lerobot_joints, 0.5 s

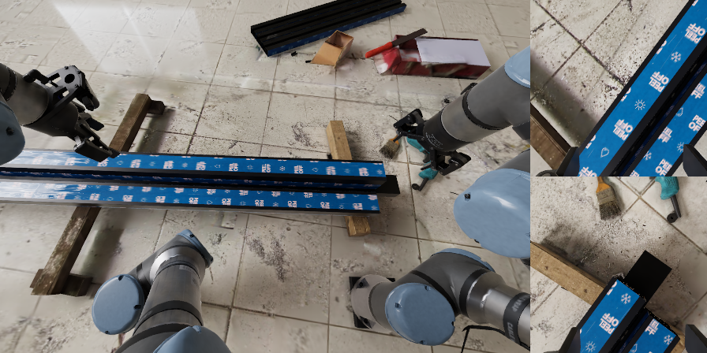R joints -60 -58 -118 -86 80 83, 349 -336 315, 19 -9 -98, -79 -60 -10, 88. L joints -47 -61 -115 -89 78 95, 354 399 326, 20 -9 -98, -79 -60 -11, 88. Camera 72 11 774, 41 1 -91, 3 -100 0
{"right_j1.pos": -59.8, "right_j2.pos": -57.9, "right_j3.pos": -118.5, "right_j4.pos": -86.2, "right_j5.pos": 80.3, "right_j6.pos": 82.5, "right_grip.pos": 100, "left_j1.pos": -47.4, "left_j2.pos": -60.7, "left_j3.pos": -115.1, "left_j4.pos": -88.7, "left_j5.pos": 78.5, "left_j6.pos": 94.8, "left_grip.pos": 100}

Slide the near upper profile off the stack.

{"right_j1.pos": -60.7, "right_j2.pos": -65.3, "right_j3.pos": -124.0, "right_j4.pos": -80.0, "right_j5.pos": 90.8, "right_j6.pos": 119.3, "right_grip.pos": 100, "left_j1.pos": -55.0, "left_j2.pos": -67.1, "left_j3.pos": -121.2, "left_j4.pos": -81.2, "left_j5.pos": 90.7, "left_j6.pos": 124.9, "left_grip.pos": 100}
